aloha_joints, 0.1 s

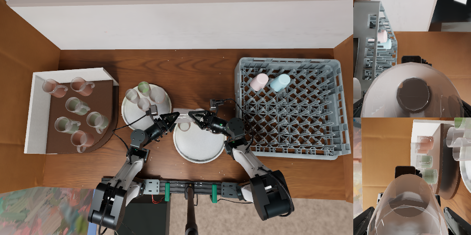R joints 21 90 34 55 -52 89, 320 0 235, 33 95 -3, 0 -3 -100, 55. L joints -14 77 21 56 41 -91, 316 63 233, 59 -81 0, 0 0 100, 63. Camera 146 7 1042, 20 7 -98, 3 -100 -6
[-0.247, 1.351, 0.365, 0.981, 0.711, -1.588, 0.65, 0.361, 1.578, 0.587, 0.959, -0.907, 1.554, 0.56]

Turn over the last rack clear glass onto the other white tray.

[-0.247, 1.353, 0.365, 0.984, 0.711, -1.588, 0.57, 0.359, 1.582, 0.588, 0.959, -0.912, 1.556, 0.49]
